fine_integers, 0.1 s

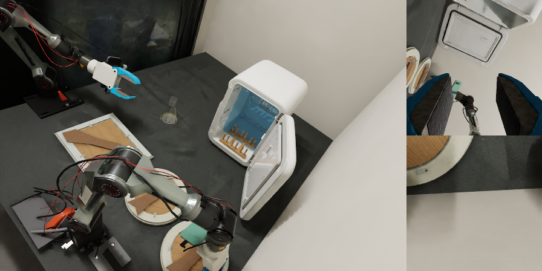R 287 -647 65, 19 -21 -96, 94 31 12, 25. L 277 60 227, 54 -84 -1, 36 22 91, 49. Camera -44 -707 863, 52 50 -69, 83 -50 27
28684,-64729,6475,16968,23013,-779,2508,27741,6009,22749,13859,7642,1084,4893

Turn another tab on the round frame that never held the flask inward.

25623,-65471,7318,19590,21139,-569,2452,27752,6018,22743,13857,7631,1085,4920
